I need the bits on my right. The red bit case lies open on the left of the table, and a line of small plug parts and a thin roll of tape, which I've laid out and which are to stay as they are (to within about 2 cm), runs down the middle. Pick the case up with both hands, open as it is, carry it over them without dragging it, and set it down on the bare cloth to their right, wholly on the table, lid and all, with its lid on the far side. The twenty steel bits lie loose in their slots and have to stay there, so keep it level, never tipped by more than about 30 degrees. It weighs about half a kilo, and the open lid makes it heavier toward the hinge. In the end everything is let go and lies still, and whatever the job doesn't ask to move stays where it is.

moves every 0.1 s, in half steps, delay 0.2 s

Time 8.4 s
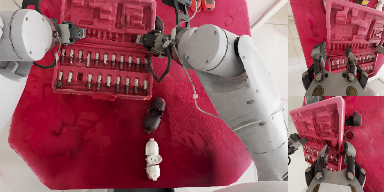C571 R531652331461580546591542504047e601626244 L484653332526583548596472496058e442609228

R551490491500494504500 L599494490500504494500
R547492493 L595494490500506494500
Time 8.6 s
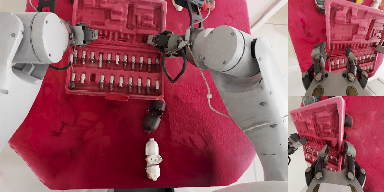C571 R538652331460579546590542505047e605628242 L491653332526583549596472497058e445611230

R547492493 L595492488498504494500
R551492491500494504500 L599492488498504494500
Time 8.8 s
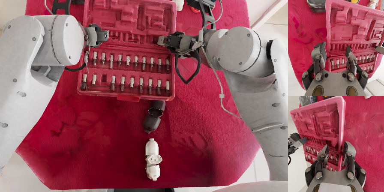C571 R544652331460579546590542505047e608628241 L497653332526583549596471497058e447612231

R545492493500494504500 L595492488500506494500
R545492493500494502500e556494499 L595492488500504494500
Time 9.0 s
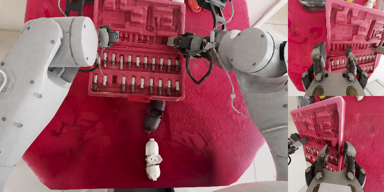C571 R551652331460579546590542506047e612629239 L504653332526583549596471498058e450614233

R551492491500494502500e566492498 L599492488498504494500
R548492495502494502500 L597492486498506494500
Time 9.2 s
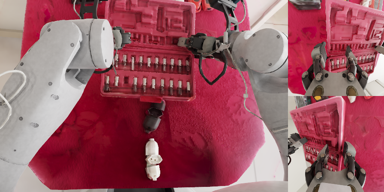C571 R556652331459579545590543506047e615629238 L509653332526583550596471498058e452615235

R546492495502494502500 L595494486498504494500
R551494491500494504500 L599496484498504496500
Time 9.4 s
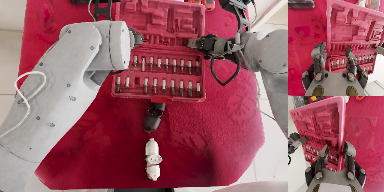C571 R564652331459580545590542507047e623628238 L517652332525583550596471500059e457616237

R545494493500494504500e554486495 L593494486498506494500
R545494493500494504500e560482496 L593492486498504494500
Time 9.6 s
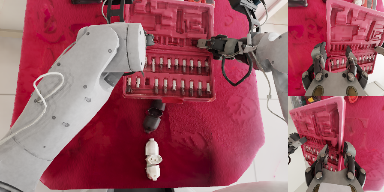C571 R570652331459579545590542508047e627627237 L523653332524583550596471501059e460617240

R551492491500492502500 L597492486498502494500e567518512
R545492493500494502500 L593492484498506496500e568518506
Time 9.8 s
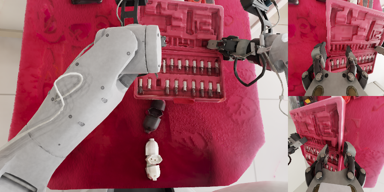C571 R577652331458579544590543508047e632626236 L530653331524583550596471501059e464618242

R545494493500494502500 L593494482498504494500
R549496493500492504500e551478489 L597496482498502494500
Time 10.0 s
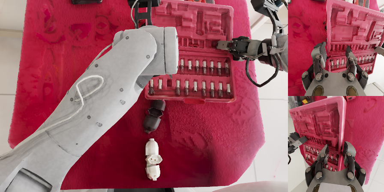C571 R583652331458579544590542509047e637624235 L536652331524583551596471501059e470619243

R543496493500494504500e553474491 L591494484498504494500
R543504493498494502507 L591500484498506496500
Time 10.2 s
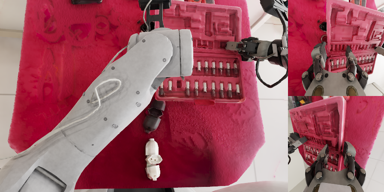C571 R588651331458580544590542510047e639624234 L541653331524583551596471502059e474620243

R545512493500494504500 L593506486498504496500e583510489
R533532492500494504500 L581524485498504494500e582516471
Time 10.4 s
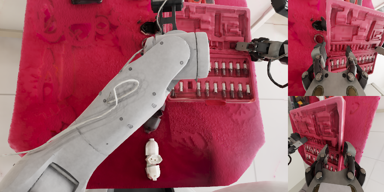C571 R596652331458580544590542511047e646621232 L549653331523583551596471503059e480621245

R515548491498496504500e517492485 L563542480496504492500
R491552489498496506500e507498490 L539550482496504496500
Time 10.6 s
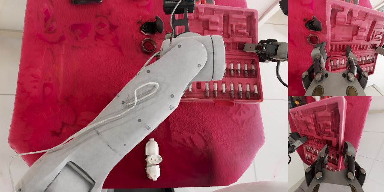C571 R602653332458579544590542512047e649619231 L555655331523582552596472503059e487622244

R483546489498494504500 L531542484496504496500
R477536489498494504500 L525532485496504494500e532508470
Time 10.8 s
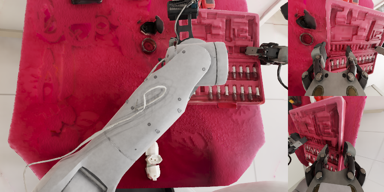C571 R605659332458579544590542511047e650619229 L558660330523582552596471503059e491623241

R474526492500494504500 L523522487496504494500e532506472
R474520494500496504500 L523516487496502494500
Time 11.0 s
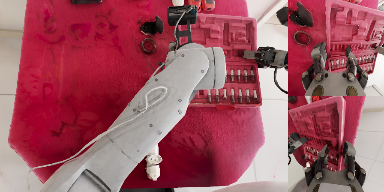C571 R606663331458580543590542511047e650619228 L559664330523582552596472503059e493623239

R474518494500496506500 L523512489498504496500
R472514494500496506500 L523510491498504496500
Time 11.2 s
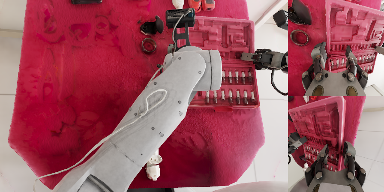C571 R606665331458580543590542512047e650619228 L559667330523583551596471503059e495624237

R474512492500496504500 L523508489498504494500
R474508494500496504500 L523504491498504494500
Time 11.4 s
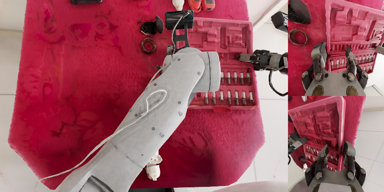C571 R606668331458580543590542511047e649620228 L559669330523583551596471503059e496624236

R474508494500494504500 L523504489498504494500
R474508494500494506500 L523504491498504496500
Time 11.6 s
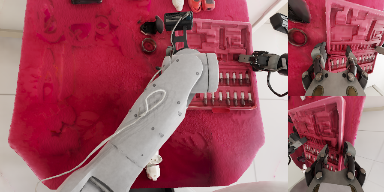C571 R606669331458580543590542511047e649620228 L559670330523583551596471503059e496624236

R474506496500496506500 L523504491498504496500
R474500496502496504500 L523502489498504496500e514500493
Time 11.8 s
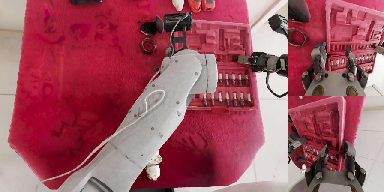C571 R606670331458580542590542511047e649620228 L559671330523583551596471503059e496624236

R472496496502496504500 L521500487498504496500
R472496494500496504500 L521500487496504496500
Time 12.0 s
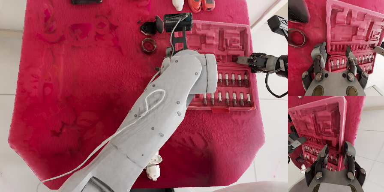C571 R606671331458580542590542511047e649620228 L559672330523582552596471503059e496624235

R472496494500496506500 L521498487496504496500
R472496494500494506500 L521498487496504496500
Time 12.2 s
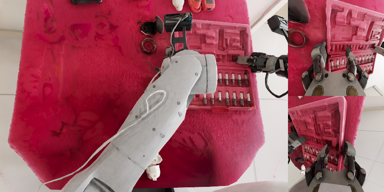C571 R606671331458580543590542511047e648620228 L559672330523582552596471503059e497624235

R472496494500494506500 L521498487496504496500
R472496494500496506500 L521498487496504496500
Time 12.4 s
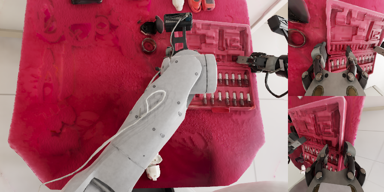C571 R606671331458580543590542511047e648620228 L559672330523582552596471503059e497624235

R474496494500496504500 L523498487496504496500
R484496495500496504500 L511500487496504496500
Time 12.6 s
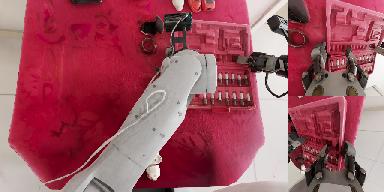C571 R606671331458580543590542511047e648620228 L559672330523582552596471503059e497624235

R494498494500496504500 L501502486498504494500
R502496494500496504500 L493500488498504496500
R512496499 L487500491
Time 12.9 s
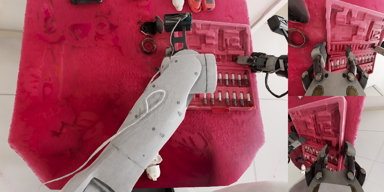C571 R606671331457580542590542512047e649620228 L559672330524582551596471502059e497625235

R514484501 L486488495
R516476501 L484478499
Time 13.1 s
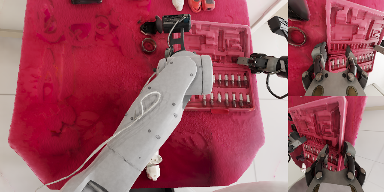C571 R606671330455579542589544513045e649620227 L558671329526582551595469501057e495625234

R510452503502500500514 L488454501
R508434502 L490436503
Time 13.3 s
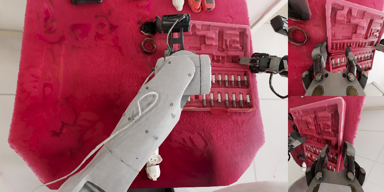C571 R607669330455579541589544513044e650619227 L558670328527582550595469500056e494625234

R508416502502500500495 L494416504
R508406504502500498488 L492408504e503494518
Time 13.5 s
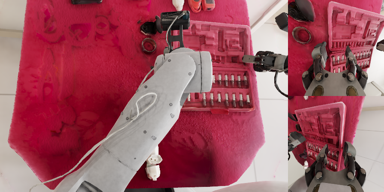C571 R608665330454579541589544513052e651618227 L557665328526583549595469501056e493625235

R508438506502500498491 L496440506e507496508
R504474506 L500476504
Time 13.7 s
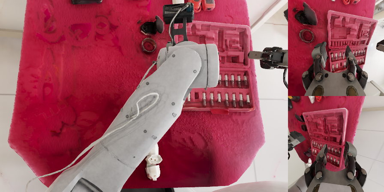C571 R608657329454579541589545513049e653617228 L556657328526583549595470501056e492624237

hold
hold
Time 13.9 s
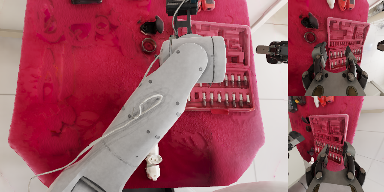C571 R608651330455579542589544513045e654616229 L556652328526582550595469501056e493624238

hold
hold
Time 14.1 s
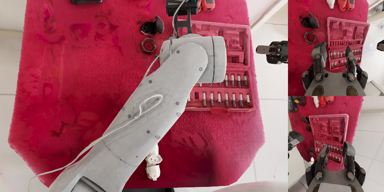C571 R609651330455579542589544513044e654616229 L556652328526582550595469501056e493624238

hold
hold
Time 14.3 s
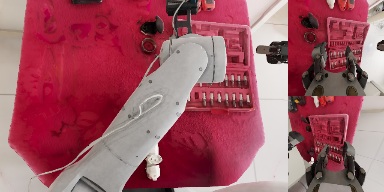C571 R609651330455579542589544513044e654616229 L556652328526582550595469501056e493624238

hold
hold
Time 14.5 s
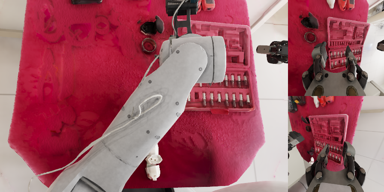C571 R609651330455579542589544513044e654616229 L556652328526582550595469501056e493624238

hold
hold
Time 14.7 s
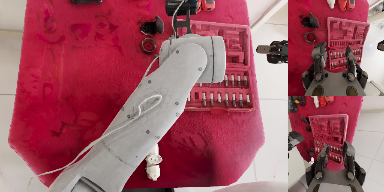C571 R609651330455579542589544513044e654616229 L556652328526582550595469501056e493624238

hold
hold
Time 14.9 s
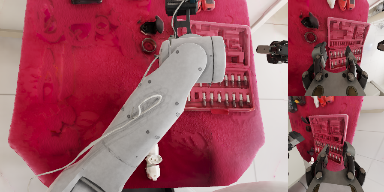C571 R609651330455579542589544513044e654616229 L556652328526582550595469501056e493624238

hold
hold
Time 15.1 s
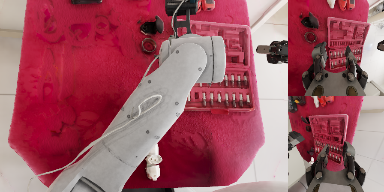C571 R609651330455579542589544513044e654616229 L556652328526582550595469501056e493624238

done
